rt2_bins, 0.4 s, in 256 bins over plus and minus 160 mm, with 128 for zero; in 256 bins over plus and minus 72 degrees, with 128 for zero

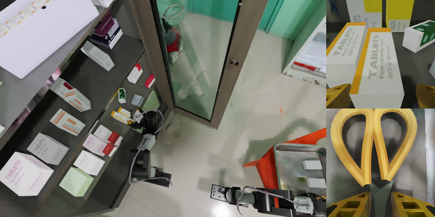R 55 -627 35, 7 -46 -89, -99 -15 0, 20. L 316 425 151, 29 93 -22, 95 -30 0, 66. Camera -14 -2 1273, 34 20 -92, 23 -97 -13

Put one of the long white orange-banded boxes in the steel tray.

0 128 128 128 129 128 128 159 128 128 128 128 128 128 255
